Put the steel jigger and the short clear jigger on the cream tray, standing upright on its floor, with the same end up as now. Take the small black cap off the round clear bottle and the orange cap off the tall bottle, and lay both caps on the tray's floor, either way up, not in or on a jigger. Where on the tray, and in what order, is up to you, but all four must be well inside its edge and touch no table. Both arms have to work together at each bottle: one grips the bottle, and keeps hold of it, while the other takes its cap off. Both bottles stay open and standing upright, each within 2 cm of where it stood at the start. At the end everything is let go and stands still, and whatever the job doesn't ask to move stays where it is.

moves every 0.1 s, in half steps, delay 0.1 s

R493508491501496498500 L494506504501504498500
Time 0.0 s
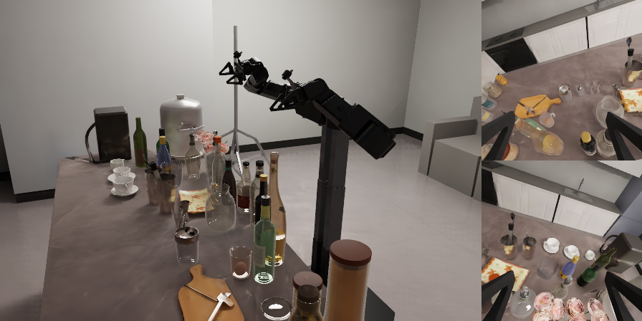C520 R477586773410532470461473588099e525600857 L530591628413540470479526594100e620603594

R486516486501494498500 L488516510502506494500
R474538471500492494500 L479532522502512488500
R465552462502492490500 L471544532504518484500
R469552463502492490500 L471540532503516486500e477490498
R470550466502496494500 L472542530504516484500e475486497
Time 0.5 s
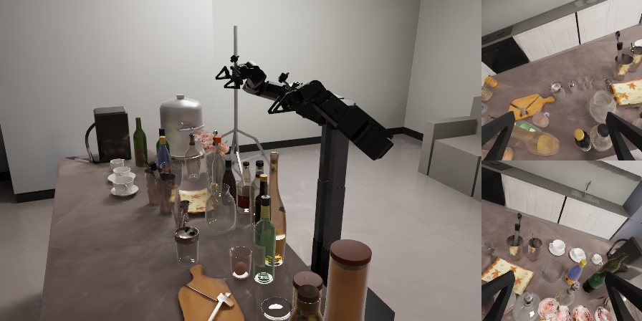C520 R473592767413533463454474585099e522601854 L526596633413545478489525596100e617604594

R470556466 L472544535502516482500
R469566452503496492500e453504466 L466548541502518482500
R481548465502496494500e470502478 L474540531504514484500
R484548475 L478546530504512482460
R486552467500504500500 L477548539502514482460e458486499
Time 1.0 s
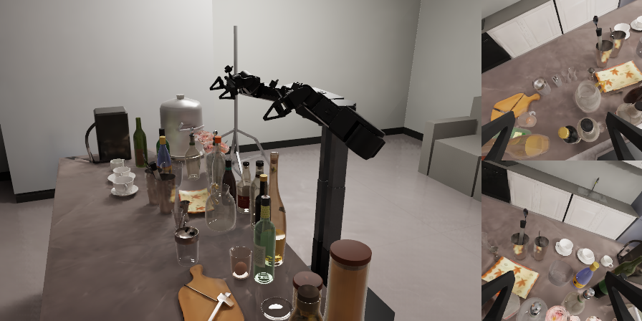C520 R467602758414533462453474584099e513603848 L521604641417555490505524597093e609603593

R491578450502500494500 L472562554503518475462e442484500
R497556463 L481538534499512485483
R502556471503500497500 L483536534501512485500
R504556472499504502500 L485548541501514481500
R514584450501498496500 L481560557500518477500
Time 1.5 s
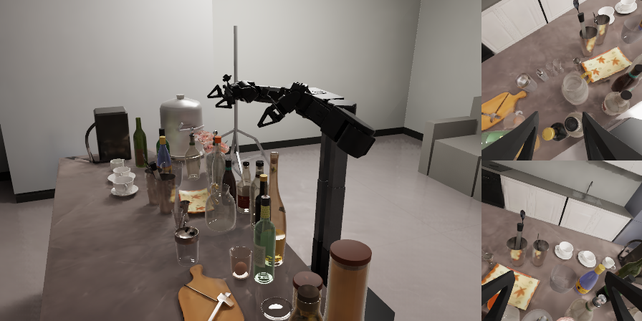C520 R464612751411529465457474587099e503606839 L517614651424565500519522596047e600601593

R514562462501496496500 L487546542501512481500e453484506
R519558471502496494500 L491544537502510484500e459480508
R522558476498498499500 L490544539498512482500
R532580459501494496500 L489556553500516477500
R526562471502494494500 L489542543502512484500
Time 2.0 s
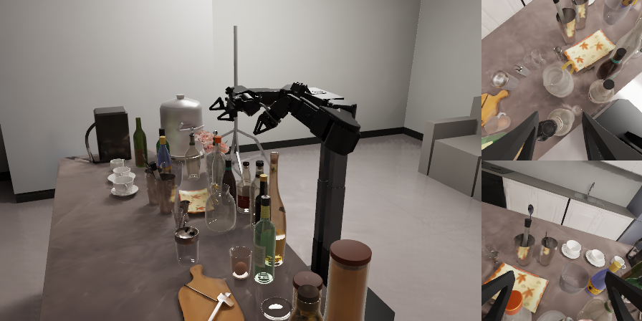C520 R469628742411526463456475587099e494615827 L514626664436576510535517592047e587599595

R524556475501494496500e491558473 L491546535500510483500
R531556479498496499500e496576475 L494554540499512478500e449490517
R536576471498496495500 L490564556500516477500e432488522
R523546479 L491542537497512484500
R526554482499496496500 L491540531499510485500
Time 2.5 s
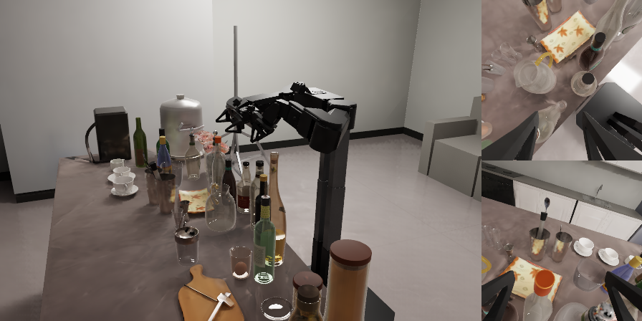C520 R476638736413525458452477585099e491629819 L513636674449584517547511588047e574599599

R532554482496494499500e522586491 L489550536498512482500
R544576473500492494500e530608488 L488566549498516476500
R528550487495498496500 L493552538499512480500e451500524
R527542484496496499500 L492544523499508485500e465496519
R532542482496496501500 L489544519497510486500
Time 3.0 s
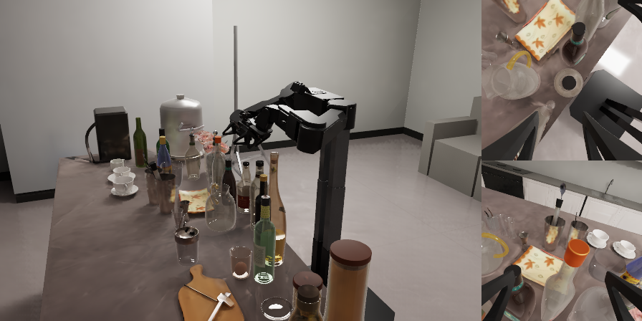C520 R484649731415522452448480583099e496648815 L511647683463590521558505581047e562600604

R547570477498492495500e542586490 L487548525497510484500
R534556483499494496500e540568500 L492540523498506487500
R531554492498498493500 L496532511498504489500
R531544484494496500500 L496524505498504493500
R545558476494494498500 L495528509499504491500
